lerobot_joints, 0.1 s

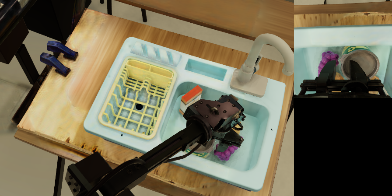R joints -27 17 -4 2 73 -30, 335 -168 63, 1 0 -100, -1 100 0, 24. Camera 20 -152 798, 43 18 -89, 38 -92 0
{"j1.pos": -27.2, "j2.pos": 17.1, "j3.pos": -3.6, "j4.pos": 2.5, "j5.pos": 73.0, "j6.pos": -29.5, "grip.pos": 46}

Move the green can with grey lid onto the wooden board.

{"j1.pos": -27.2, "j2.pos": 17.9, "j3.pos": -3.3, "j4.pos": 2.6, "j5.pos": 72.6, "j6.pos": -29.7, "grip.pos": 38}
